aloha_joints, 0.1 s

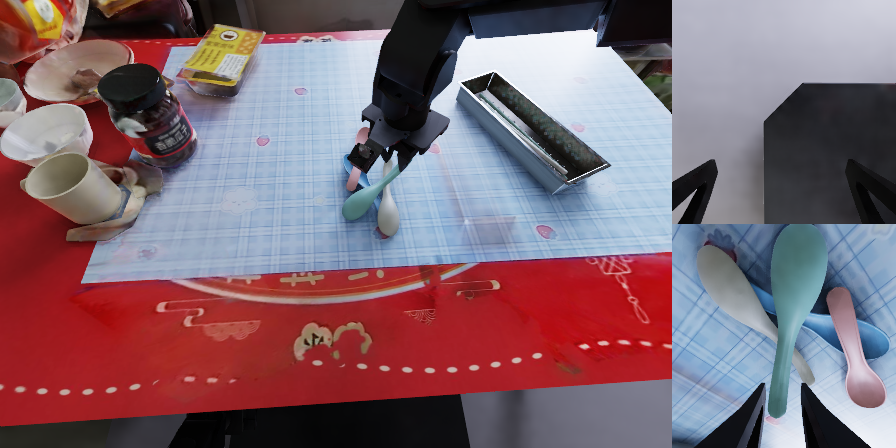R joints -91 18 108 -82 -46 67 44, 547 -70 60, 5 -4 -100, 67 74 0, 26. L joints -25 -8 1 63 7 -5 -18, 219 274 -383, 35 0 -94, 0 -100 0, 99. Torso joints 120. Base. Camera 221 27 422, 50 0 -86, -1 -100 -1
[-0.436, -0.142, 0.025, 1.106, 0.117, -0.086, -0.315, 0.99, -1.581, 0.309, 1.885, -1.435, -0.809, 1.162, 0.776, 0.26, 0.120, 0.000, 0.000, 0.000]

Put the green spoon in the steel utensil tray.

[-0.436, -0.142, 0.025, 1.106, 0.117, -0.086, -0.315, 0.99, -1.581, 0.302, 1.885, -1.427, -0.802, 1.162, 0.776, 0.28, 0.120, 0.000, 0.000, 0.000]
